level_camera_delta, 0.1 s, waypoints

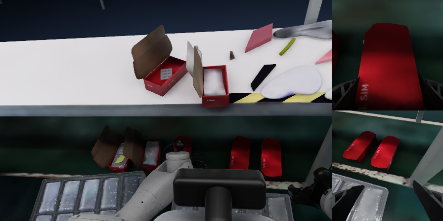R 318 833 440, -9 71 70, 99 0 13, 82. L -57 980 676, 2 75 67, 100 0 -4, 71. Camera 1006, -9 71 69, 99 13 0

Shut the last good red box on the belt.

R500500500500500500501 L499499501500500501490
